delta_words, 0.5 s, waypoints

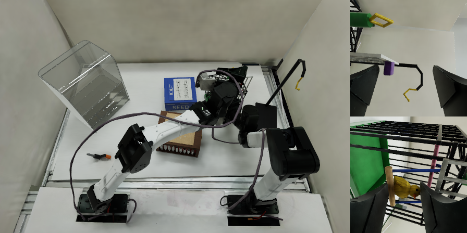R 246 769 524, -43 29 86, -7 -96 29, 47. L 244 574 502, 37 8 93, 1 -100 8, 87. Camera 882, -1 87 50, 100 1 0

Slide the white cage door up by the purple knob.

R down 7 away 3 tipaway 4 cw 1 tipleft 1 close 7 L down 1 tipaway 0
